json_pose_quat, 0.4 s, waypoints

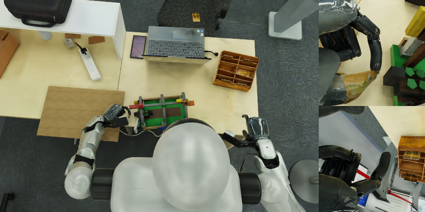R 289 -341 189, 42 5 -91, 90 11 42, 58, tips 24 99 131, 18 162 138, 2 107 74, -19 110 78, -39 109 74. L 364 213 53, -7 -74 -67, -99 11 -3, 2, tips 56 -120 108, 53 -130 124, 28 -105 67, 7 -114 72, -12 -119 68. Camera -21 46 1323, 33 1 -94, 3 -100 0
{"right": {"position": [0.289, -0.341, 0.189], "rotation": [0.143, 0.648, 0.730, 0.162], "gripper": 0.058, "thumb": [0.024, 0.099, 0.131], "index": [0.018, 0.162, 0.138], "middle": [0.002, 0.107, 0.074], "ring": [-0.019, 0.110, 0.078], "little": [-0.039, 0.109, 0.074]}, "left": {"position": [0.364, 0.213, 0.053], "rotation": [0.293, 0.605, -0.686, 0.278], "gripper": 0.002, "thumb": [0.056, -0.120, 0.108], "index": [0.053, -0.130, 0.124], "middle": [0.028, -0.105, 0.067], "ring": [0.007, -0.114, 0.072], "little": [-0.012, -0.119, 0.068]}}

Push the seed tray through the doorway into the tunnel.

{"right": {"rotation": [0.143, 0.648, 0.730, 0.163], "gripper": 0.060}, "left": {"position": [0.367, 0.213, 0.054], "rotation": [0.291, 0.603, -0.688, 0.279], "gripper": 0.003}}
